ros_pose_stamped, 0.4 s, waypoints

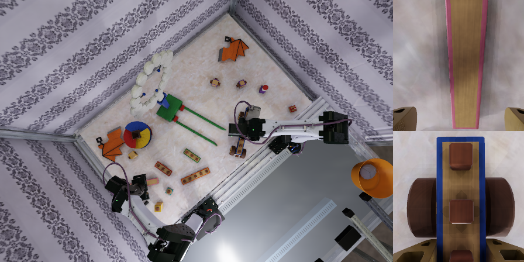R 207 -186 54, 21 -34 -92, -83 -56 2, 31. L 296 421 58, -1 2 -100, 88 -48 -2, 66. Camera 259 98 950, 9 -6 -99, -65 -76 -1
right_pose: {position: {x: 0.2068, y: -0.1860, z: 0.0544}, orientation: {x: 0.866, y: -0.457, z: 0.176, w: 0.105}}
right_gripper: {position: 0.0312}
left_pose: {position: {x: 0.2961, y: 0.4210, z: 0.0582}, orientation: {x: -0.861, y: -0.508, z: 0.000, w: 0.009}}
left_gripper: {position: 0.0656}

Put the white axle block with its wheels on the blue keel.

right_pose: {position: {x: 0.2134, y: -0.1923, z: 0.0532}, orientation: {x: 0.860, y: -0.454, z: 0.202, w: 0.116}}
right_gripper: {position: 0.0000}
left_pose: {position: {x: 0.2963, y: 0.4204, z: 0.0582}, orientation: {x: -0.861, y: -0.508, z: 0.000, w: 0.007}}
left_gripper: {position: 0.0654}
